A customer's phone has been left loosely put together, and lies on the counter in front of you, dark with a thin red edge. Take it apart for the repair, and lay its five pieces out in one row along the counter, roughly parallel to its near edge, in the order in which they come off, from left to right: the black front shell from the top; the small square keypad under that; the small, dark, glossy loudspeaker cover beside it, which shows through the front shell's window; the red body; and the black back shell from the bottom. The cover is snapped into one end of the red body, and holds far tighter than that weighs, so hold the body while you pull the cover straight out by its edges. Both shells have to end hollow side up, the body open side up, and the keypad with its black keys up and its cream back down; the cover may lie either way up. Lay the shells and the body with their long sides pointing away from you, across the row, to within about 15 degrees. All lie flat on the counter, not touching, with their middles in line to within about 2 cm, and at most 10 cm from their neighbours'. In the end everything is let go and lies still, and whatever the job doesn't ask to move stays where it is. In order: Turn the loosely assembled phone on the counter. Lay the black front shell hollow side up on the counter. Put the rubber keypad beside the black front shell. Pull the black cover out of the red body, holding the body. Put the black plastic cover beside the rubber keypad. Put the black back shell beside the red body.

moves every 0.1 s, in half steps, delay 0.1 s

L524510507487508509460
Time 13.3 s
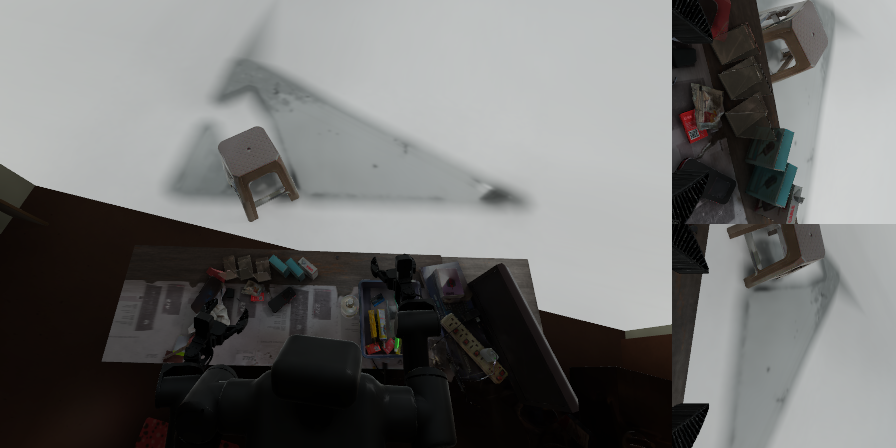C567 R548805347489558581599502512105e557766213 L408803303524556579595502470105e407737174

L547520511475514516460
L563512522473518518462
L565516520473518520477e429534582
L566512524473520520493e434544606
L567514522473522518500
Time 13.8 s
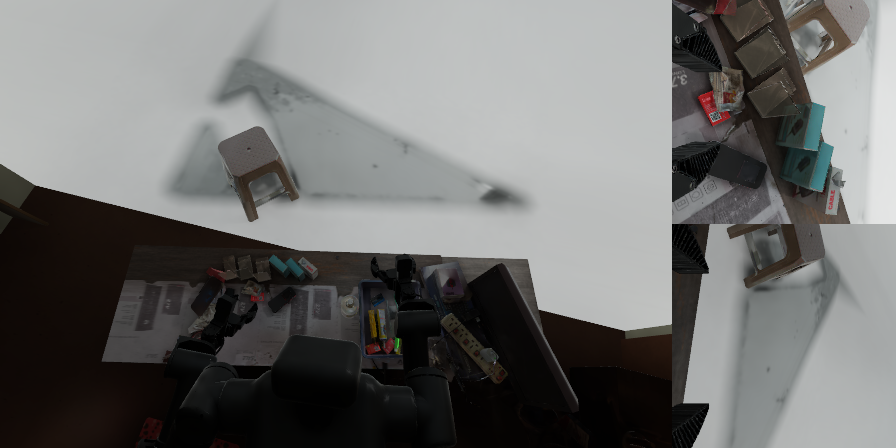C567 R548805347489558581599502512105e557766213 L418809304522577560591507458064e395742188

L566512528475520518500
L566516526473518518500
L564520526473520518500
L560522526473520518500
L542530526471518524500e453446717
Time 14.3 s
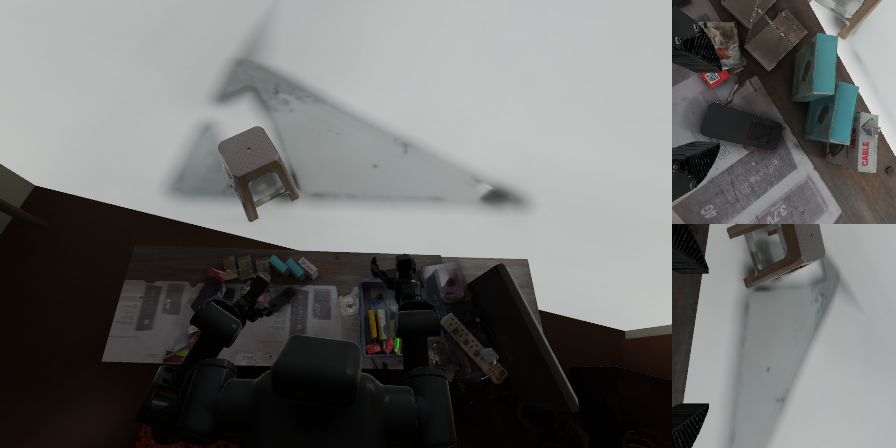C567 R548805347489558581599502512105e557766213 L434816307518592535581507442064e388753224

L543536521464518526500e484444729
L523522521469512524500e489444687
L507526524469512526500e514452669
L499532524473512526500e531458642
L503530522481512519500
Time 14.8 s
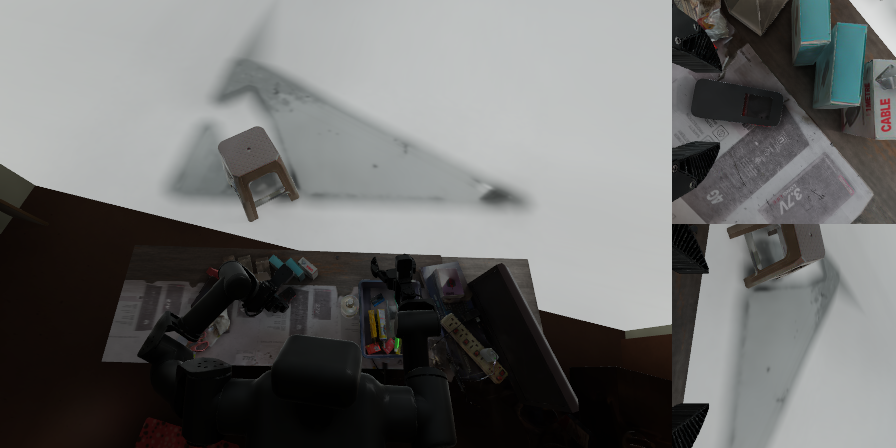C567 R548805347489558581599502512105e557766213 L443824309507599513573503432064e386746257

L508516508490508509500
L504516504492504506500
L500520500490504507500e512480537
L502518500490506507500e512478539
L498514504492506506500
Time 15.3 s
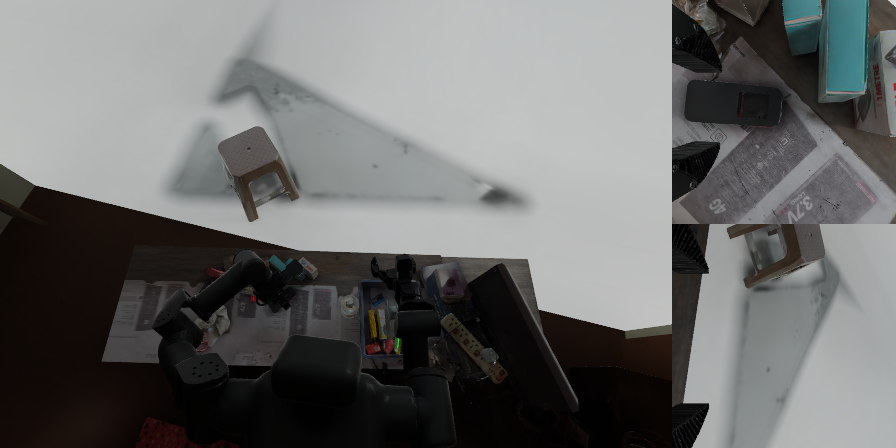C567 R548805347489558581599502512105e557766213 L444829310499600502569502427064e392742271

L500514504494504504500
L502514502494504504500
L500514500492504504500e512478533
L502510502494504504500e508472534
L494504504
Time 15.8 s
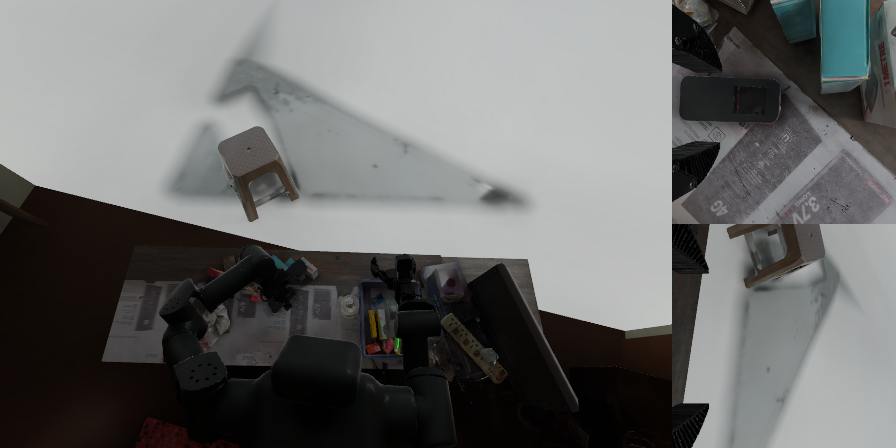C567 R548805347489558581599502512105e557766213 L444833310496600496566499425064e395739277

L496500504
L502500500
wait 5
L500506502
L500512504
L500510504
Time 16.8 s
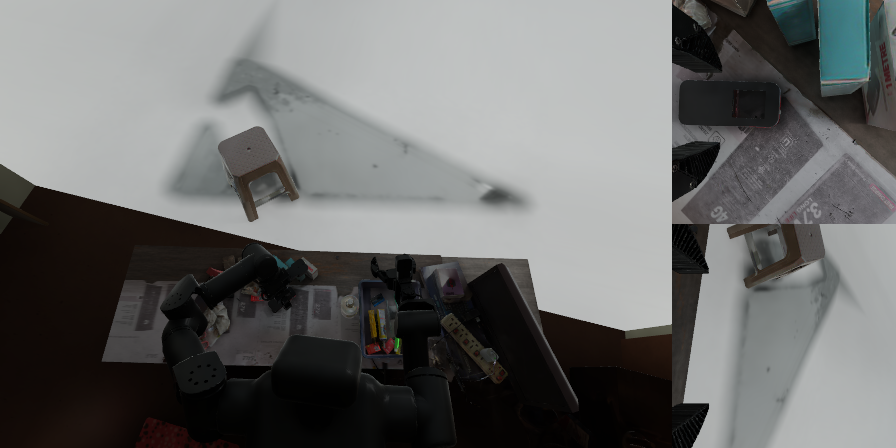C567 R548805347489558581599502512105e557766213 L444834311495600495565500424064e396737279

L500510504e497478518
L500512504e497472520
L490510505
L492512504
L498514504500502500500
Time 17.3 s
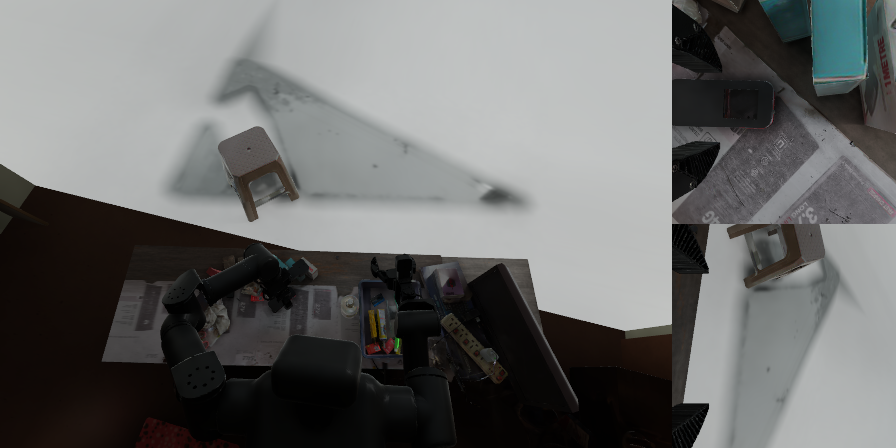C567 R548805347489558581599502512105e557766213 L444837312495600495565500424064e396734282

L500512504e503484514
L500510502e503480516
L494512504
L496512502
L500512502
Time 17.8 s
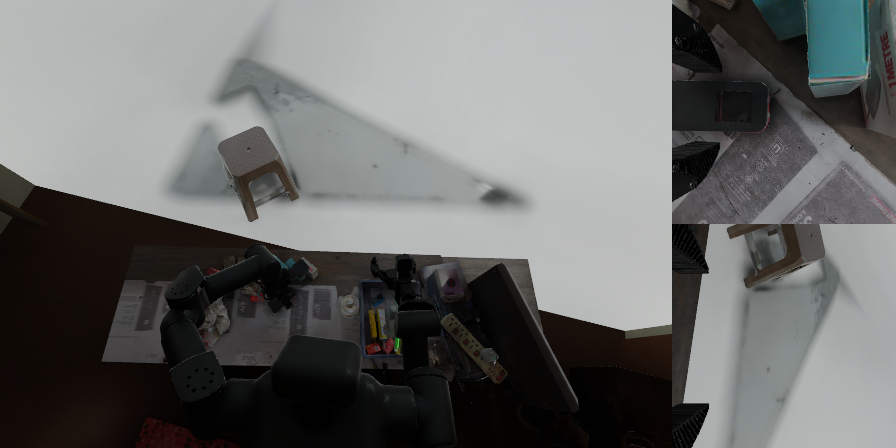C567 R548805347489558581599502512105e557766213 L444840312495600495565500424064e397732284

L500512500
L500512498500502500500
L500510498e503490510
L500508496e503488510
L496504502
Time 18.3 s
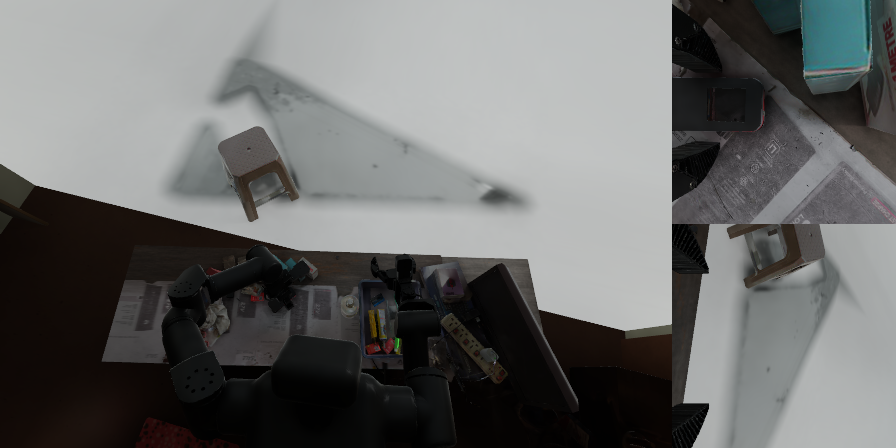C567 R548805347489558581599502512105e557766213 L444843312495600496564500423064e398732285

L498506502
L500506500
L500506500
L500506498
L500506498
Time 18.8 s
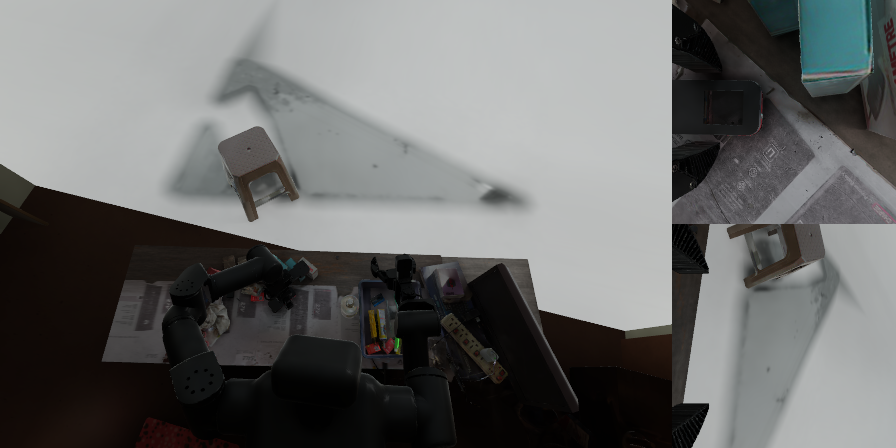C567 R548805347489558581599502512105e557766213 L444844313495600496564500423064e399732286

L498506496
L498508496
L500508496
L500508496e502494506
L500500500
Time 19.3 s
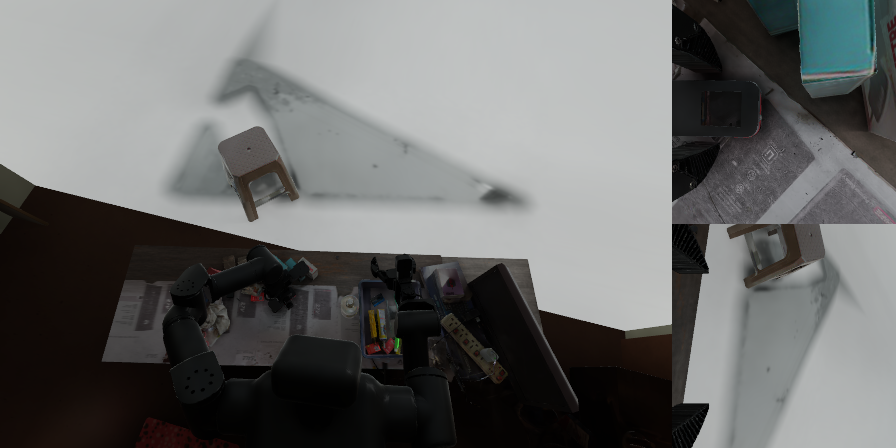C567 R548805347489558581599502512105e557766213 L444845313495600496564500423064e399732286

hold
hold
hold
L500502498
L500502498
L502502500
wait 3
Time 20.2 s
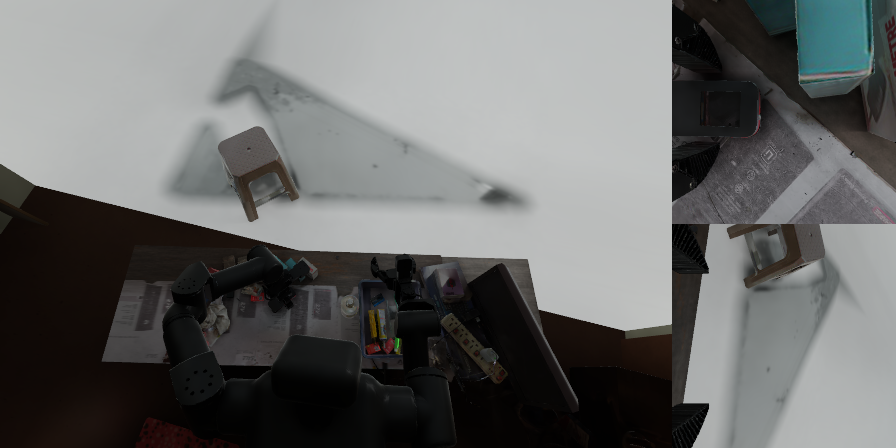C567 R548805347489558581599502512105e557766213 L444845313495600496564500423064e399731287

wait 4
L500496496
L500490494
L500492496500500500479
L498496500500500500479
L498498500500500500484
L498498500500500500494
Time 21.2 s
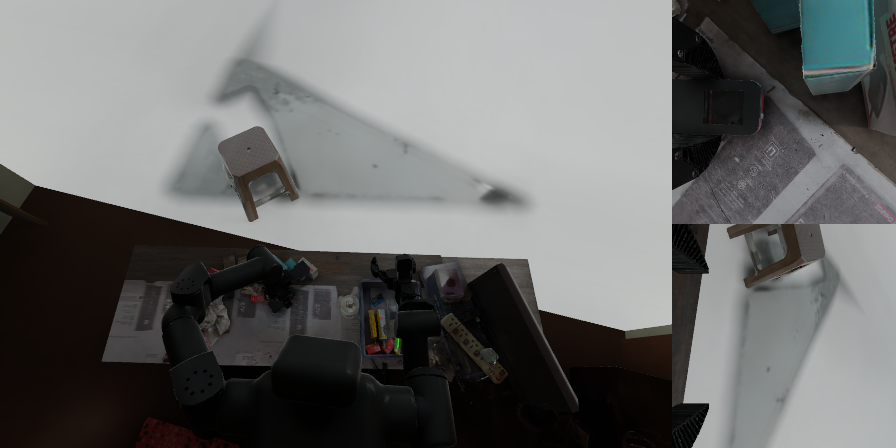C567 R548805347489558581599502512105e557766213 L444844312495600496564500423050e399730287

L498500500500500500494
L498500500500500500494
L498492500500500500504
L500486500
L500482502
L500482502
L500490502
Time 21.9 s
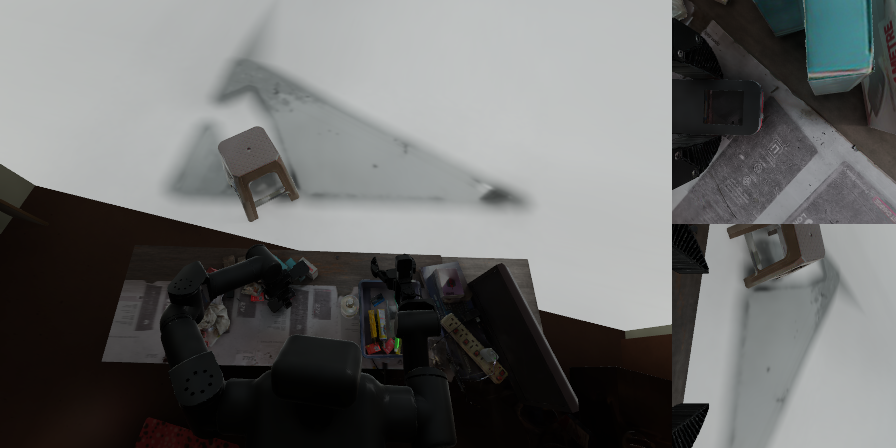C567 R548805347489558581599502512105e557766213 L444841312495600495564500423050e398730286

hold
hold
hold
L508500498500482500500
L514498495500466500500
L515502491500460500500
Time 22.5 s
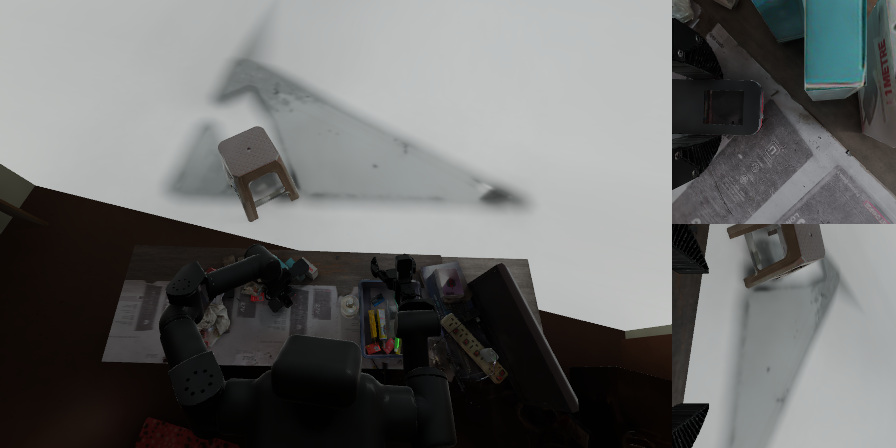C567 R548805347489558581599502512105e557766213 L445840312495600496570500428050e397730286

L513504491500458500500
L513504489498458498500
L513502489498460498500
L513502491500460500500
L515502489500460500500
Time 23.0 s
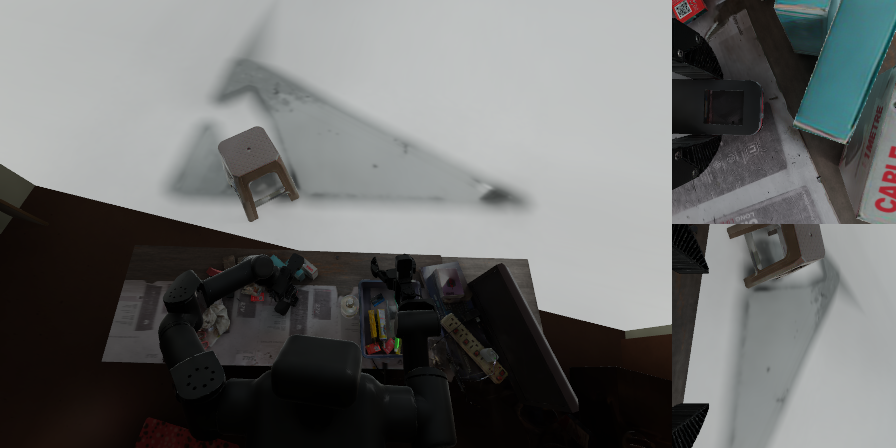C567 R548805347489558581599502512105e557766213 L449839311497600494591500459050e395735281

L517502487498460500500
L515502487498460500500
L517502487500460498500e490528465
L517502487500460498500e490528463
L519502485498460498500
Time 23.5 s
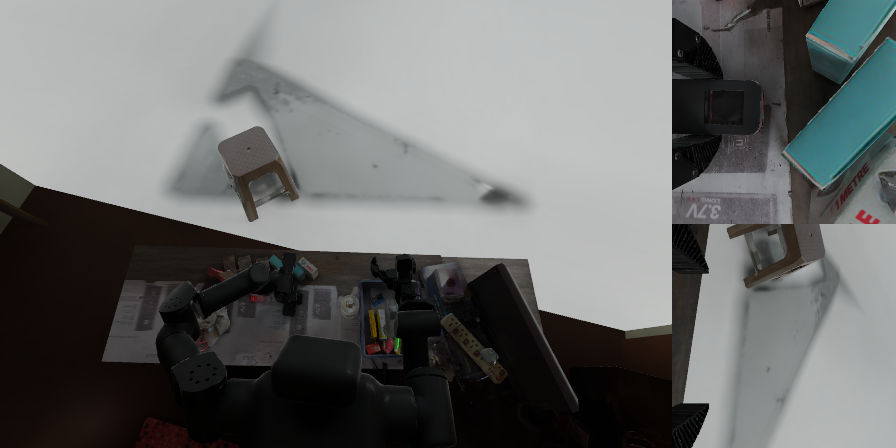C567 R548805347489558581599502512105e557766213 L453839310499600494600500494050e392739274

L517502487498460498500
L517502487498460500500
L515502487498460500500
L519500487500460498500
L521500487500460498500
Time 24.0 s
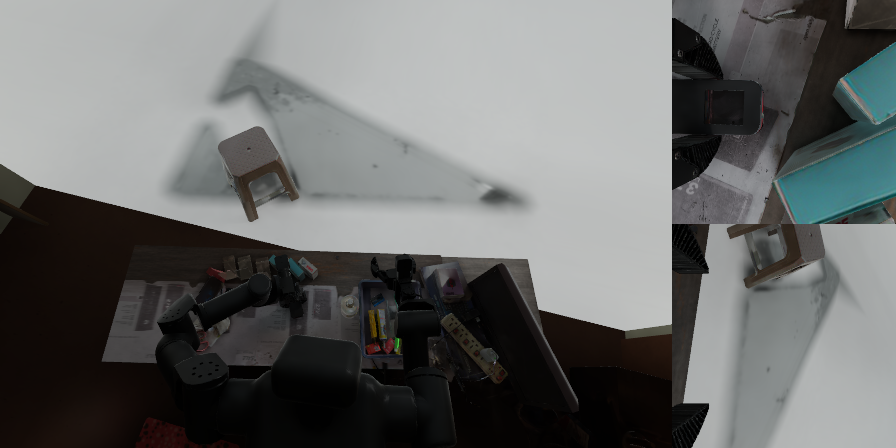C567 R548805347489558581599502512105e557766213 L457839308502600494595500531050e391744267

L519500485498460498500
L521500487498460498500
L521500487498460500500
L521502487500462500500
L523502487500462498500
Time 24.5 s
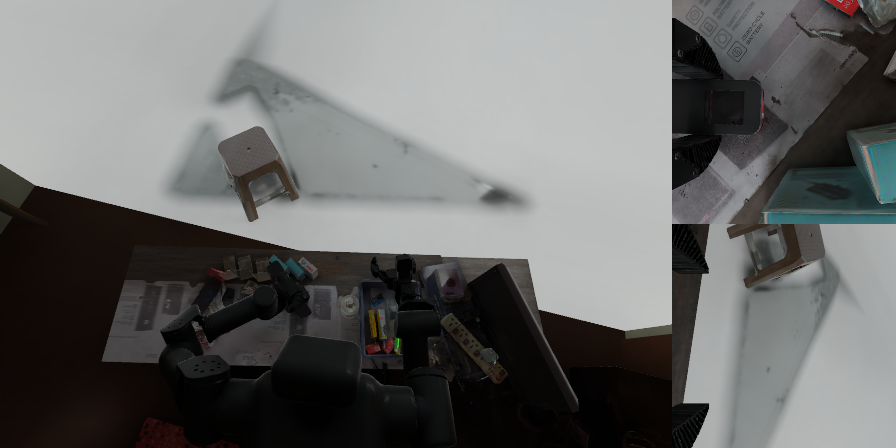C567 R548805347489558581599502512105e557766213 L461839306504600495577500564050e393749261

L521502485498460498500e515516487
L521504487498460498500e517516491
L521504489500462500500
L517510491500462500500
L511514489500462498500
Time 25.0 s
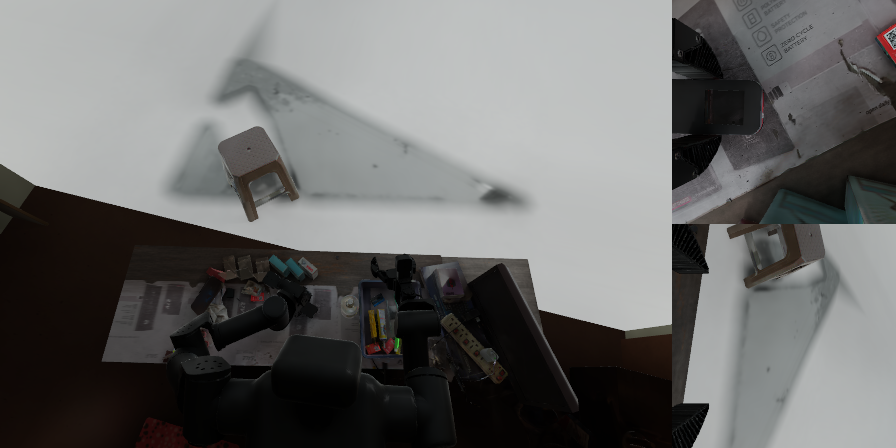C567 R548805347489558581599502512105e557766213 L466839305506600497549500587050e397754258

L506512494500476498500
L504512494498492500500e502498508
L502514498e499494516
L498508502
L496508502
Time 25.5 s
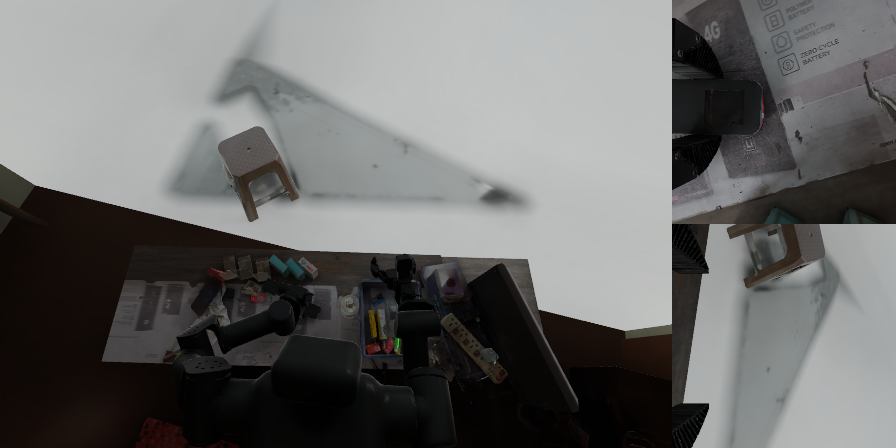C567 R548805347489558581599502512105e557766213 L467842303507600497537500593050e400756257

L496510500
L498508500
L500504498
hold
hold
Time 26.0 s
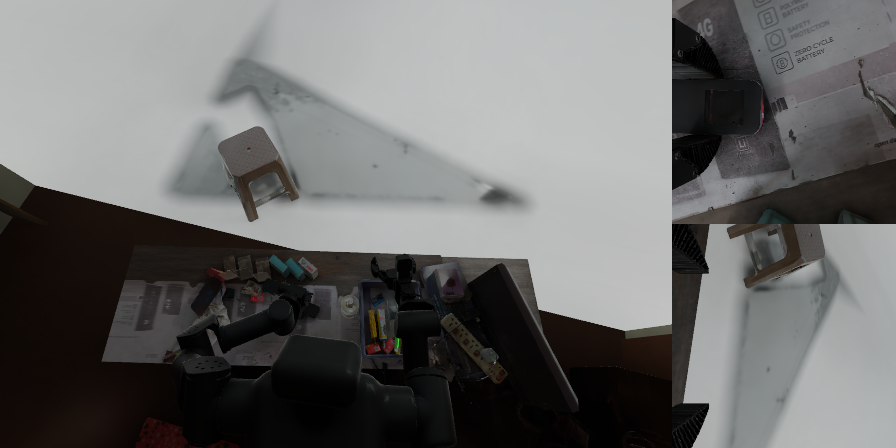C567 R548805347489558581599502512105e557766213 L466843304507600497537500593050e400756257

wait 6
L500500500500500500514
L500500500500500500513
L500500500500500500511
hold
hold
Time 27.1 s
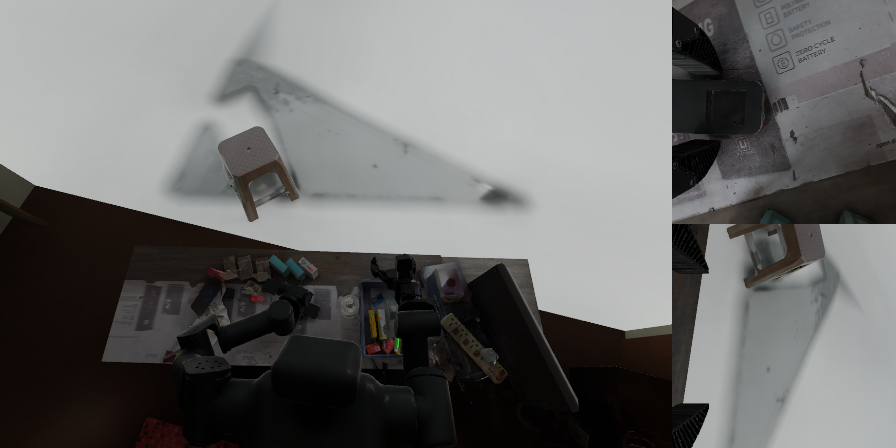C567 R548805347489558581599502512105e557766213 L467843304507600497537500593061e400756257

hold
hold
hold
R473498488496492496460 L500480500
R446494473492484494460 L500460500
R440492476494484494460 L500460504
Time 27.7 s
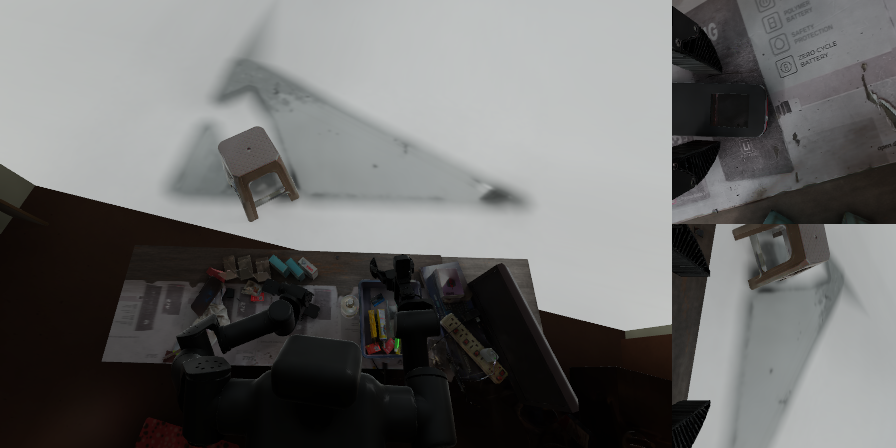C567 R545805345487560579599501515094e558766214 L467841303507600496537501593062e399755257

R440490476496484494460e536494506 L486464507510510493506
R436492470494482492469e543492511 L472466506515520489506e431462490
R446492475494482492480 L468474500513516491505e435460490
R440490476494482494490 L476472495513518491500
R436490472492482494500 L475466491513522489500
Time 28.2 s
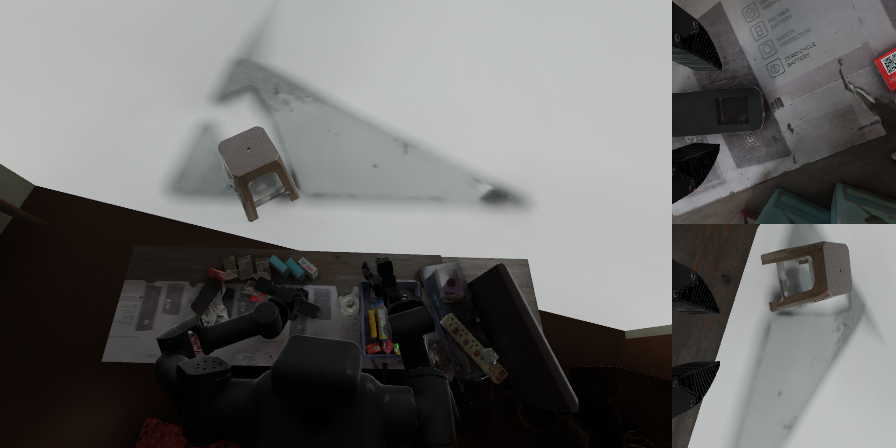C567 R530804338480566573596497529041e564765216 L463833304514599505547489588067e388749255

R440492476494484494500 L473472490511518491500
R443492477496484494500 L477472489513518489500
R438494472494482492500e510500535 L479468483515522487500
R442492475494484494500e510500535 L473472486511518491500
R445490479494484494500 L479472483511518491500
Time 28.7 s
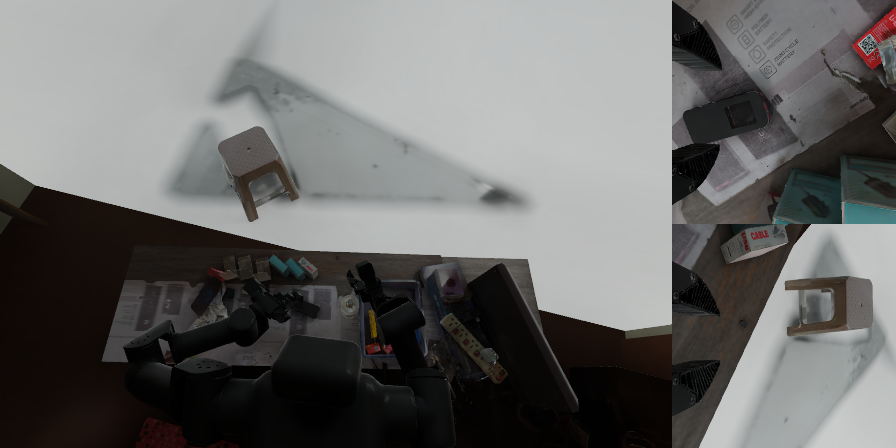C567 R515803331474572564590495543039e565766222 L458826301526596513560473575068e374737249

R438494474494482492500 L481468483515520489500
R441492478496482494500 L479472481511518491500
R438494476494482494500 L479472479511518491500
R434496472492482494500 L481468479515522489500
R438494476494484496500 L479474481513518491500
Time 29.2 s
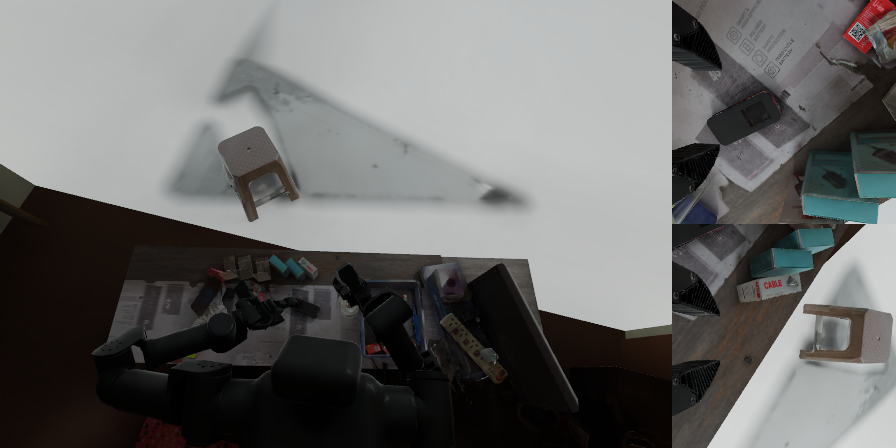C567 R501803324469578555582493556039e563766231 L454818296538590519568458560068e365723244

R447496477494484492500 L479474481511518491500
R451498481493484490500 L481470479513522489500
R451498483493484490500e507480576 L479474483514518493500
R449502481493484490500 L479474481514518493500
R445506477494482492500 L483470477513522489500
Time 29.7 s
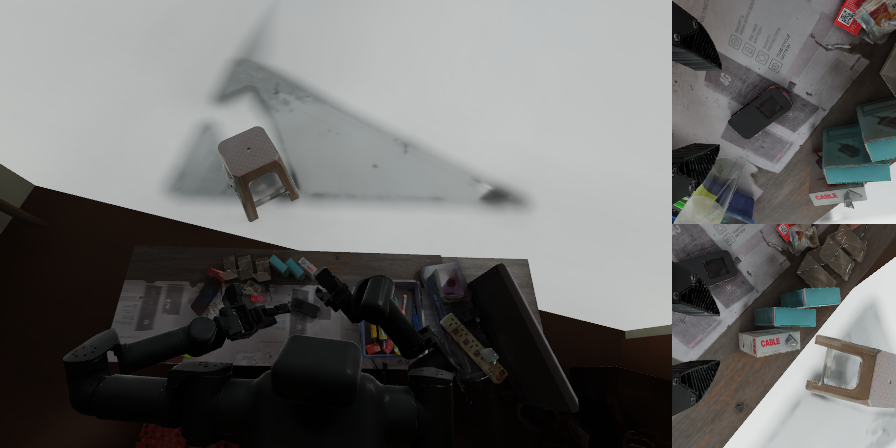C567 R486802316466583545573493568039e563763247 L450811292550584523573445541068e359708240

R445504477494484494500 L479476479511518491500
R447512477494484492500 L477476481513518491500
R442522473494482492500 L477472477513522489500
R448520475494484494500 L477478481512518493500
R455532477494484492500e491476547 L479478481514518493500
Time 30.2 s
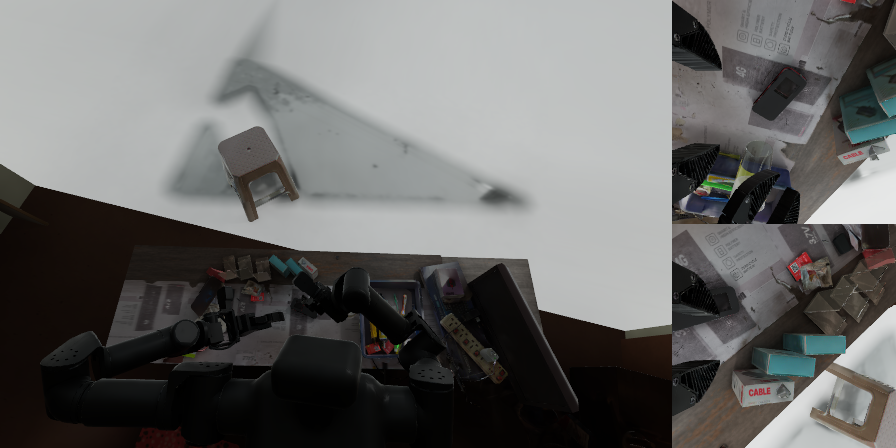C567 R472805310465587535562494578039e557760258 L447803287563575522572433520068e357695238

R457546481492482492500e495468556 L481472477515522489500
R471546486494482492500 L477478479512518493500
R484554493496484492500 L477478481512516493500
R486558493494484492500 L481474479511518489500
R492556494494484492500e501462550 L479478481511518491500
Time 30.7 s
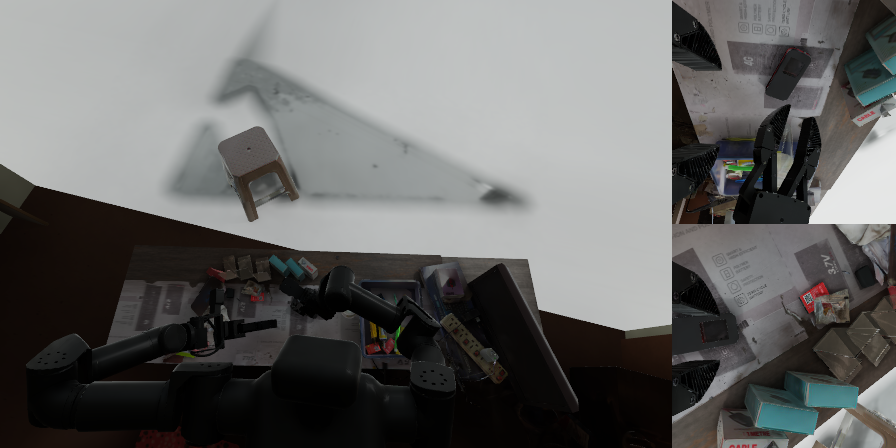C567 R464817305465591523550497586039e555754268 L443796281573565519566425499068e357686236

R496532500498490494500e507466544 L485490491508510498500e502478506
R508528508500492494500 L490492493506508498500e502480508
R506530504498494496500 L491488490506510496500
R506532502498494496500 L490488493506508498500
R502526500498494496500e497480522 L490490495506506498500
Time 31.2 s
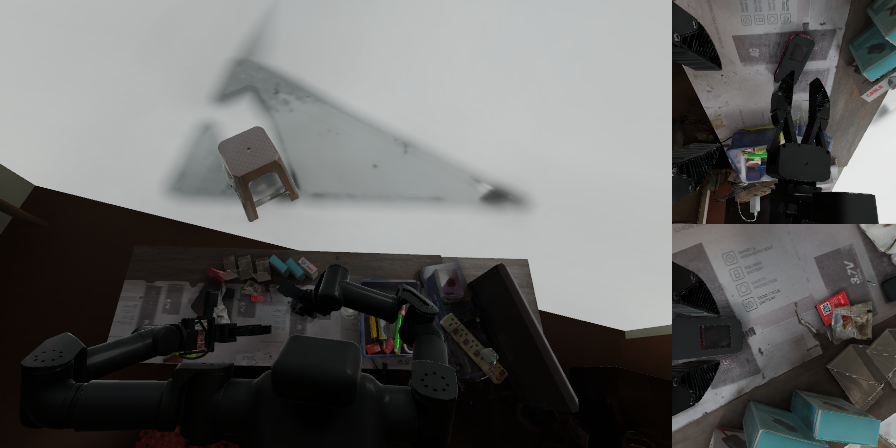C567 R463826305467593517543499590039e555748276 L440792278578560515562422488068e358682236

R500518500498494496500e495480522 L492492494504506498500
R502514504 L494496494504504498500
R500514504500496498500 L494496496504504500500
R500516500 L494494494502504500500
R498514502500496498500 L494492496504506498500
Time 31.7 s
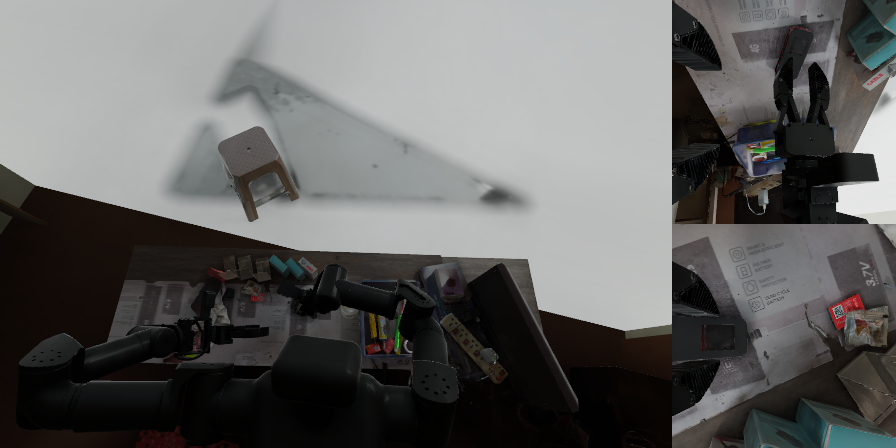C567 R463830305468594514539500592039e554746279 L439790277581558514559421483068e358680236

R500510500e497490510 L494496498
L494500502
hold
hold
hold
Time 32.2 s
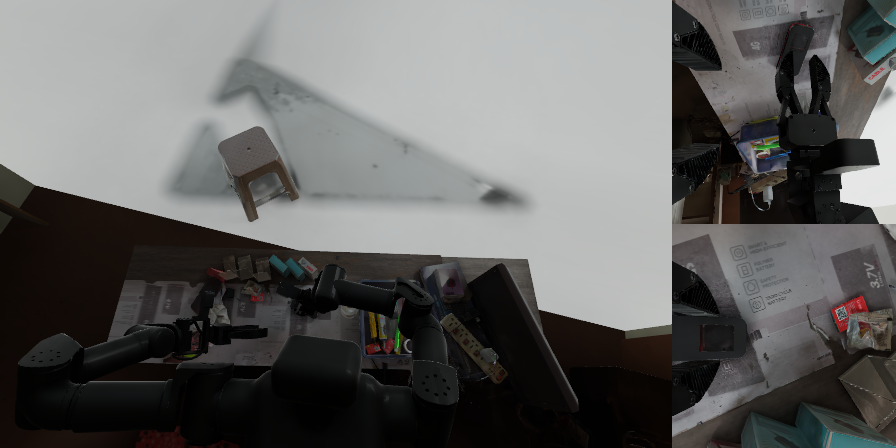C567 R463832305468594513537500593039e553744280 L439789276581557512558421480068e358679236

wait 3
R500506500
R498512498
R498510496
R498510494
R498514494
R498512494
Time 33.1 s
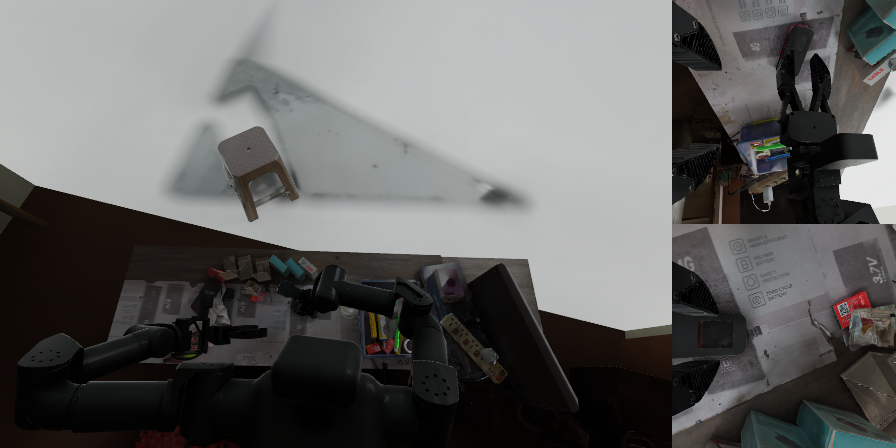C567 R463834306469594514538499593039e553745280 L438789276581557513558421480068e358679236

R498512494
R496514494
R498510494
R498506492
R498506494
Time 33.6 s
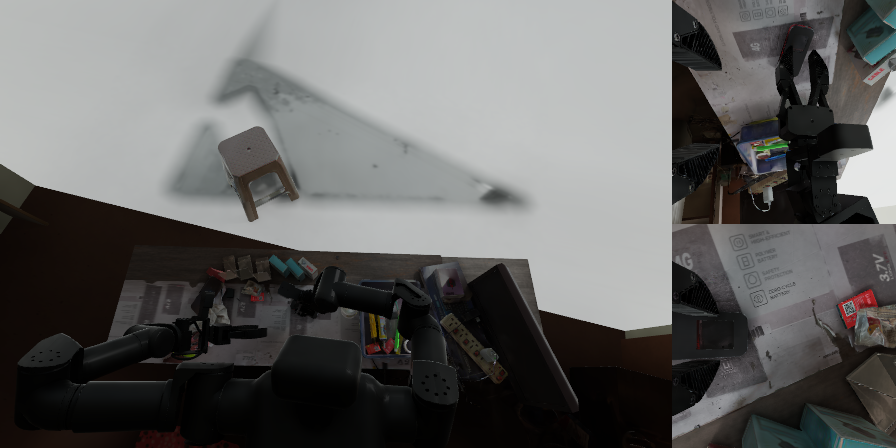C567 R463836305469594514538499593039e553745279 L438789276581557513558421480068e358679236

R498508494
R498508494
R498506494
R498506494
R496506494
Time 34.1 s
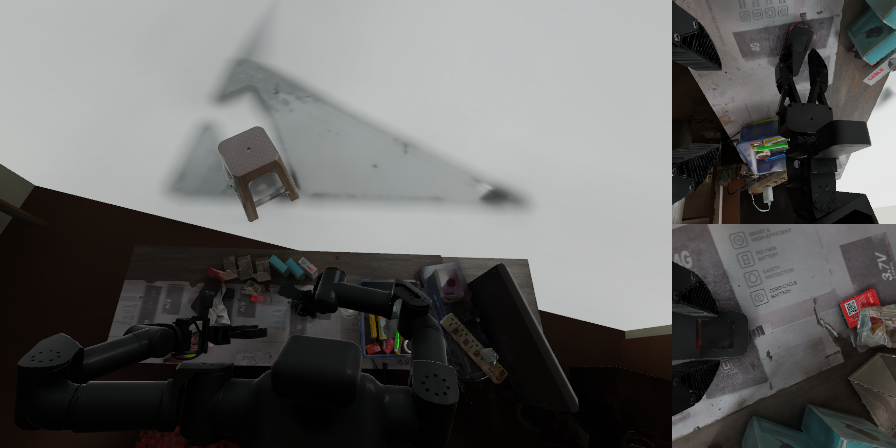C567 R463838305469594514538499593039e552745279 L438789276581557513558421480068e358679236

R496506494
R498506494
R498508494
R498508494
R500500500
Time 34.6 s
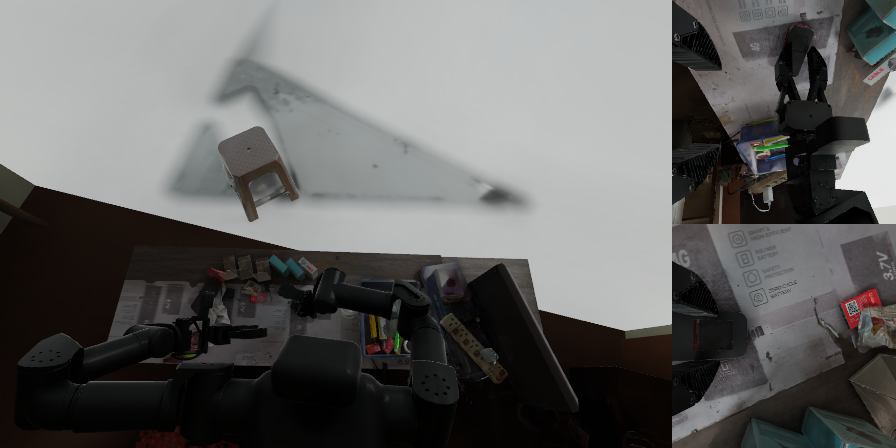C567 R463839305469594514538499593039e552746279 L438789276581557513558421480068e358679236

hold
hold
hold
R500502498
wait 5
R500502500500500500521
R500500500500500500521
R500500498500500500516
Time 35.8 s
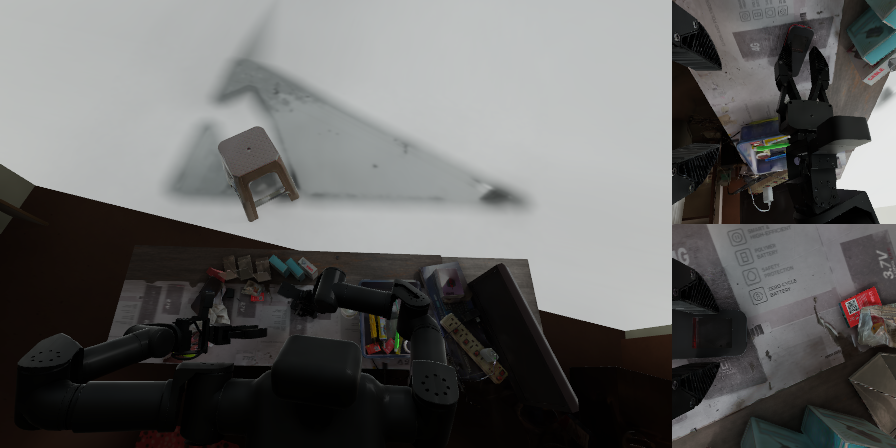C567 R463839306469594514538499593049e552745279 L438789276581557513558421480068e358679236

R498498498500500500506
R498502498
R498504498
R500508498
R498508500
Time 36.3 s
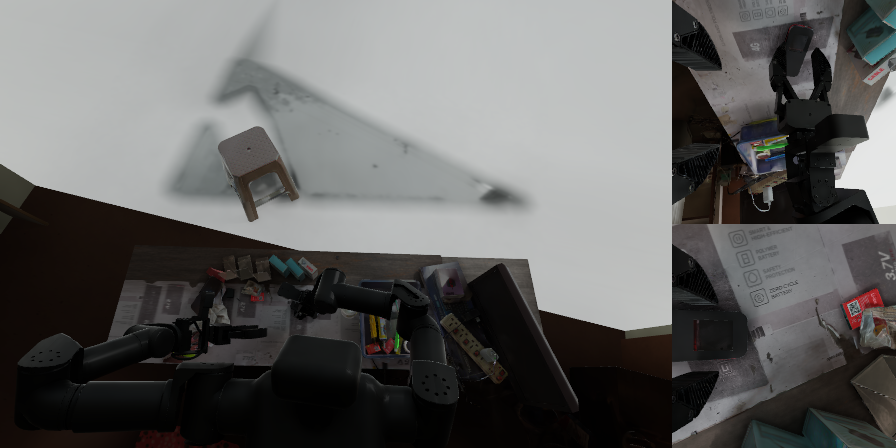C567 R463840305469594514538499593059e552746279 L438789276581557513558421480068e358679236

R498504500500500500479
R498500500500500500479
R498500500500500500484
R500500502500500500492
R500500502500500500492
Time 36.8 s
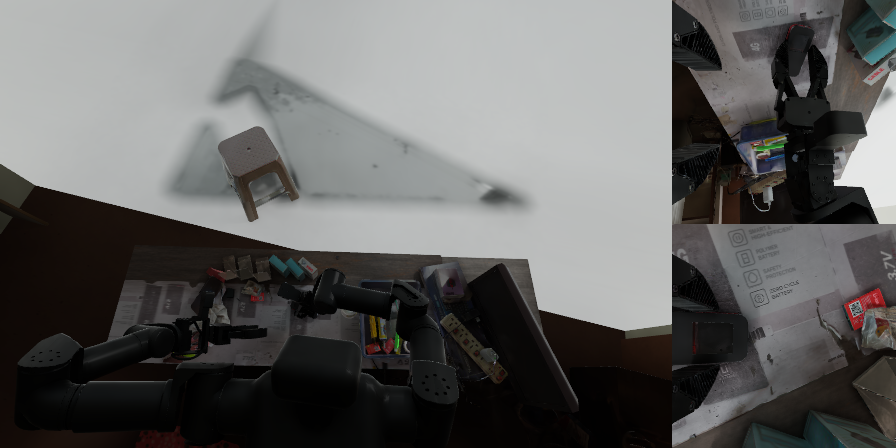C567 R463840305469594513538499593048e551746279 L438789276581557513558421480068e358679236

R500500500500500500492
R500488500
R500474500
R498466504
R501464510
R500478508
R500490506
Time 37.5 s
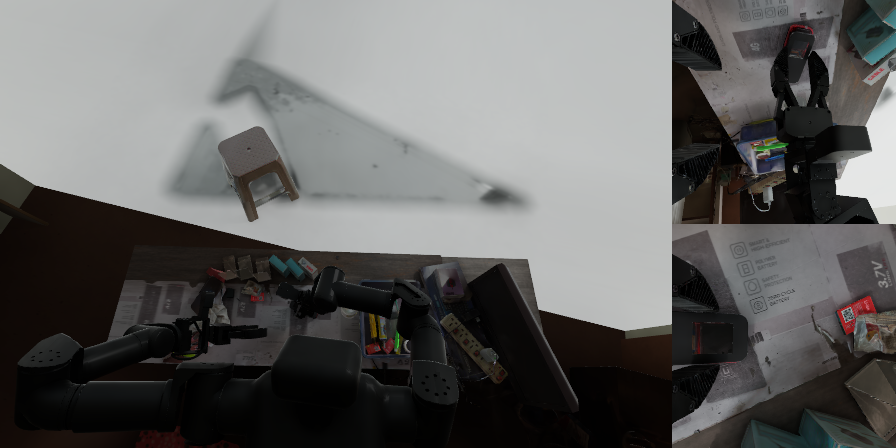C567 R462835304469594513537500593048e552745280 L438789276581557513558421480068e358679236

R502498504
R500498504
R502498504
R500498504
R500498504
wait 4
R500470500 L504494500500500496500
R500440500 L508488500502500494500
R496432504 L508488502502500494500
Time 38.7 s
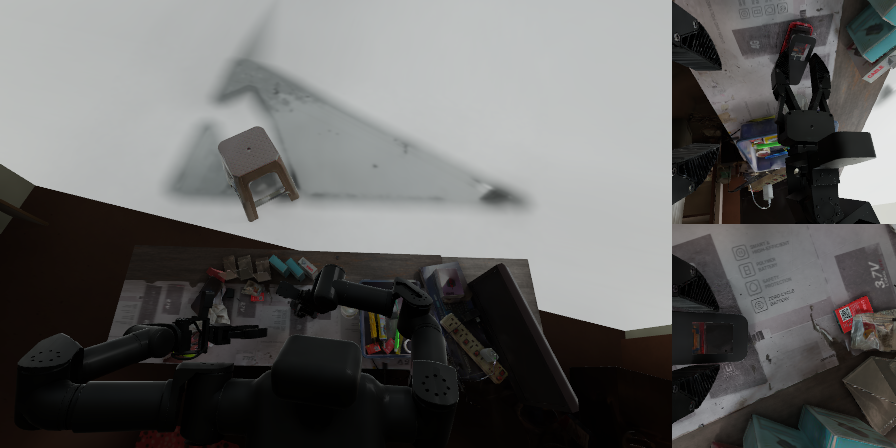C567 R463831304470594513537500593048e553744280 L439789277582556513557420480068e358679236

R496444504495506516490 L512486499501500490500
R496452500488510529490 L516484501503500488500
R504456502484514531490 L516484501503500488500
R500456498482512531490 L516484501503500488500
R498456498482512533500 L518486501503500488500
